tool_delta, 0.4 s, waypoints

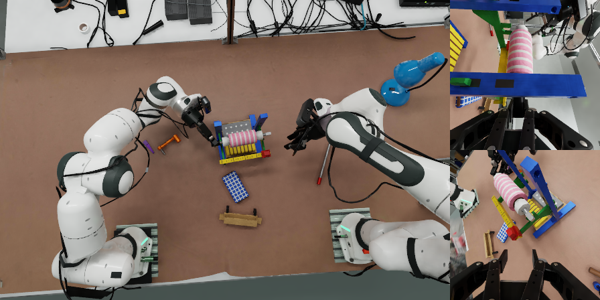R 253 952 166, -52 82 -22, 40 47 79, 49. L -42 987 169, 66 -3 -75, -1 -100 3, 23. Camera 1203, 0 99 14, 100 0 0

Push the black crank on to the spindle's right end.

R499498499500500500499 L499493500499500500477
